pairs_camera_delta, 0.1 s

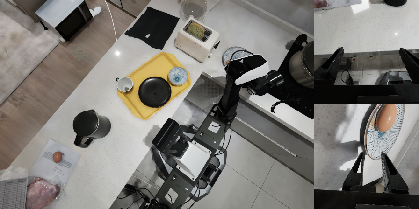R 506 -180 893, 2 -57 82, 4 -82 -57, 27. L -128 449 718, -73 -44 53, 61 -77 21, 101. Camera 911, 0 -22 -98

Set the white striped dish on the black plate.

R: position x=+3 y=+5 z=+4 rotation rx=-0.6 ry=+0.4 rz=-2.2 grip=-1
